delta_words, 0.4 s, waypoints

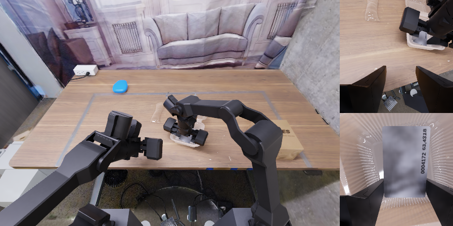R 65 617 415, 8 98 15, 88 0 -47, 51. L -90 493 308, 38 72 58, 92 -25 -28, 39. Camera 633, -1 73 68, 100 1 0

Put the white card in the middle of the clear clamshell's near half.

R down 1 tipaway 0 open 15 L open 1
